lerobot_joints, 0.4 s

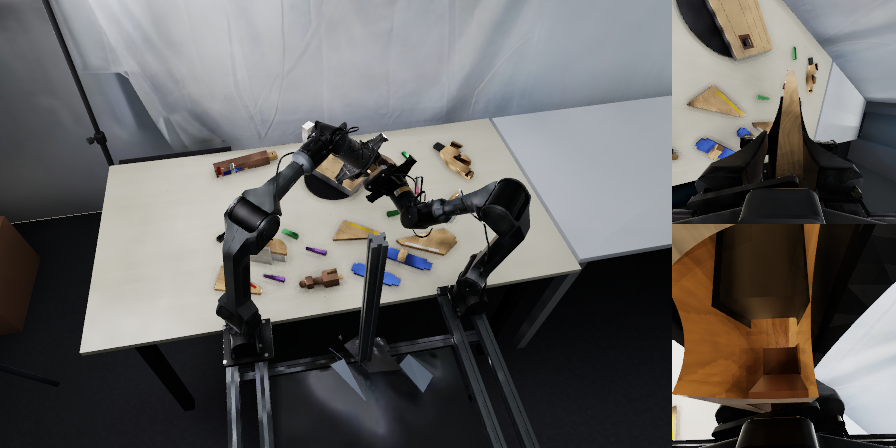R joints 46 83 -28 46 -53 -67, 338 -126 247, 98 17 -7, 17 -72 67, 18. L joints -48 103 -101 -13 56 -63, 292 -92 287, 29 -57 -77, 20 -75 63, 37. Camera -560 166 1146, 62 -12 -78, -18 -98 0
{"right_j1.pos": 45.9, "right_j2.pos": 82.9, "right_j3.pos": -27.9, "right_j4.pos": 46.4, "right_j5.pos": -53.2, "right_j6.pos": -67.4, "right_grip.pos": 18, "left_j1.pos": -48.3, "left_j2.pos": 102.6, "left_j3.pos": -101.5, "left_j4.pos": -12.7, "left_j5.pos": 56.3, "left_j6.pos": -62.9, "left_grip.pos": 38}

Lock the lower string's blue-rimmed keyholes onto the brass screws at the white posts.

{"right_j1.pos": 45.6, "right_j2.pos": 83.2, "right_j3.pos": -27.0, "right_j4.pos": 46.6, "right_j5.pos": -53.9, "right_j6.pos": -66.5, "right_grip.pos": 4, "left_j1.pos": -48.1, "left_j2.pos": 104.6, "left_j3.pos": -103.3, "left_j4.pos": -13.4, "left_j5.pos": 54.0, "left_j6.pos": -61.8, "left_grip.pos": 37}
